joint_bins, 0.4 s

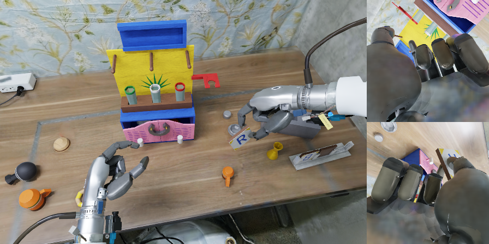R joints -97 -78 43 -126 11 8 43, 399 -204 273, -18 30 -94, -96 -25 11, 6, tips -47 -152 231, -46 -166 231, -22 -139 139, -2 -145 133, 13 -153 127. L joints 97 30 10 -140 13 2 19, 398 74 267, 41 -89 -22, 91 42 -2, 32, tips -53 150 218, -54 194 219, -21 150 135, -3 156 125, 14 163 110. Camera 108 26 793, 57 -12 -82, -20 -98 0

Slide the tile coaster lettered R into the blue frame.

150 111 94 126 145 124 103 0 128 128 128 128 128 128 128 128 128 128 128 128 128 128 128 127 128 129 133 125 119 128 85 128 128 128 128 128 128 128 128 128 128 128 128 128 128 128
